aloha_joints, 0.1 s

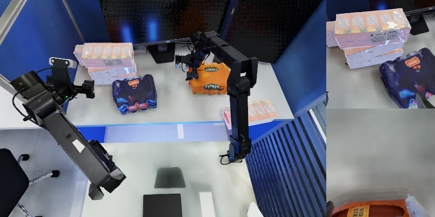R joints 18 127 115 -68 -17 -70, 435 -117 81, 1 33 -95, 100 -5 -1, 72. L joints 44 41 68 -67 46 32, 213 321 318, 85 -16 -51, -18 -98 1, 88. Camera -181 38 828, 47 -2 -88, -3 -100 1
[0.763, 0.717, 1.186, -1.171, 0.796, 0.555, 1.00, 0.308, 2.215, 2.001, -1.195, -0.300, -1.216, 0.83]

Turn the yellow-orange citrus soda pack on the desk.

[0.763, 0.717, 1.186, -1.171, 0.796, 0.555, 1.00, 0.240, 2.216, 1.968, -1.208, -0.191, -1.177, 0.82]
